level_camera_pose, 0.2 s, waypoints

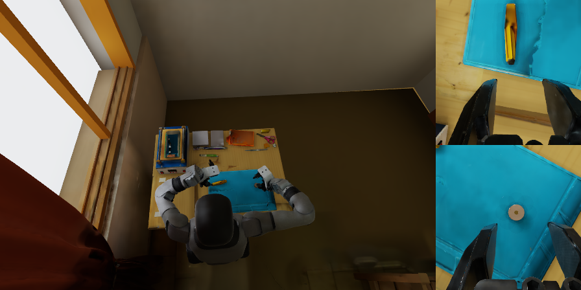R 222 1080 393, -26 88 39, 83 0 55, 45. L -46 1071 400, 36 93 9, 25 -1 -97, 39. Camera 1169, 0 87 49, 100 0 0
R555770348474588539583500555045 L489768350536593509525499403039

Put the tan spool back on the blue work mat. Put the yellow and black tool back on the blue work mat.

done
